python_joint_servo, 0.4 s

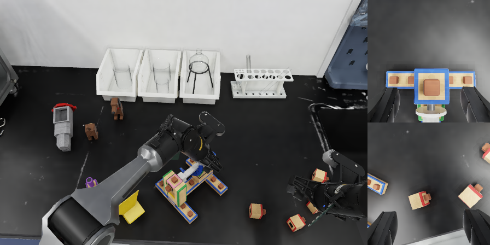R joints 2 73 -55 13 54 20, 284 -249 178, 43 18 -88, -30 -89 -33, 56. L joints -35 122 -106 -7 54 13, 417 -16 127, 33 -32 -89, -71 -70 -1, 55. Camera -1 24 766, 65 3 -76, 5 -100 0
right.servo_j([0.026, 1.269, -0.955, 0.229, 0.948, 0.352])
right.gripper.move(0.056)
left.servo_j([-0.610, 2.124, -1.850, -0.122, 0.951, 0.225])
left.gripper.move(0.055)

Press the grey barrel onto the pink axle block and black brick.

left.servo_j([-0.543, 2.033, -1.950, -0.112, 0.977, 0.214])
left.gripper.move(0.060)
